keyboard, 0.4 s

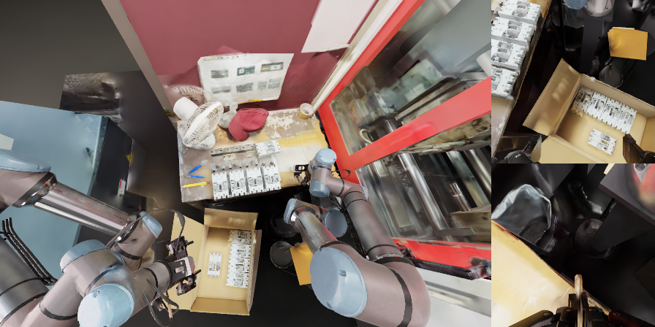R 422 942 233, 11 99 -9, -69 1 -72, 6. L -118 682 -106, 34 93 13, 35 0 -94, 88. Camera 974, 8 94 33, 100 -8 0

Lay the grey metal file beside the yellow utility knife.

R> r5 x6
